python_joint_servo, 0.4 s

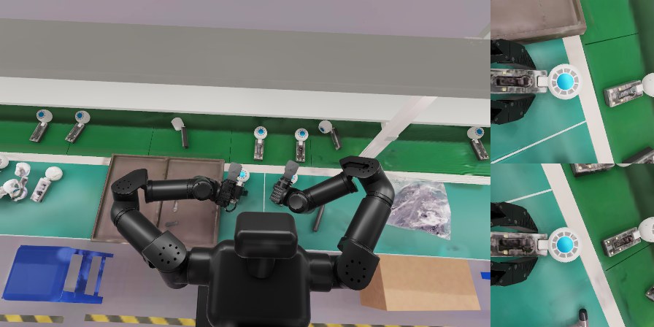R joints -94 -34 134 -133 -148 -50 -67, 363 -137 24, 32 -15 -94, -42 -91 0, 47. L joints -74 52 -102 -126 123 20 65, 360 80 21, 32 -11 -94, -32 -95 0, 47. Camera -33 44 1276, 39 0 -92, 3 -100 1
right.servo_j([-1.647, -0.587, 2.336, -2.321, -2.578, -0.871, -1.173])
right.gripper.move(0.047)
left.servo_j([-1.294, 0.911, -1.782, -2.205, 2.148, 0.352, 1.133])
left.gripper.move(0.047)

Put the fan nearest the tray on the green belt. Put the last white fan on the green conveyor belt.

right.servo_j([-1.644, -0.585, 2.337, -2.323, -2.577, -0.874, -1.174])
right.gripper.move(0.043)
left.servo_j([-1.294, 0.911, -1.782, -2.205, 2.144, 0.352, 1.134])
left.gripper.move(0.043)
